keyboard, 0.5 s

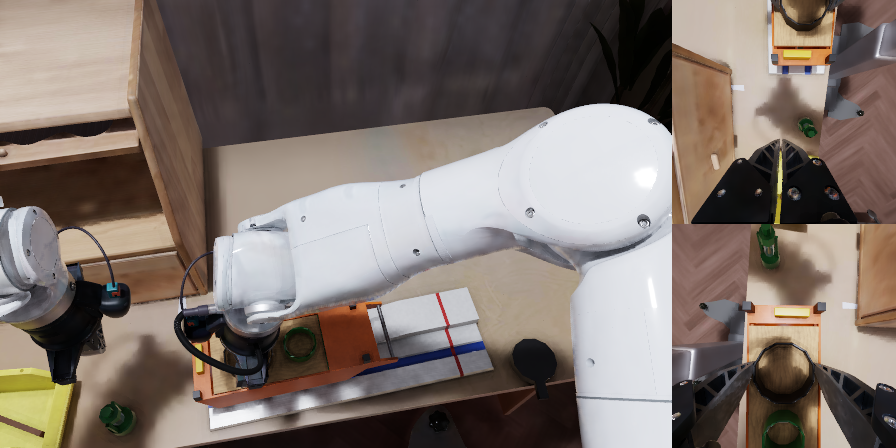R -127 703 238, -23 97 -5, -21 0 98, 70. L -321 648 226, 0 100 0, 22 0 -98, 0. Camera 817, 0 84 55, 100 0 0

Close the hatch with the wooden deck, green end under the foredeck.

R> a1 f2 l1 x41
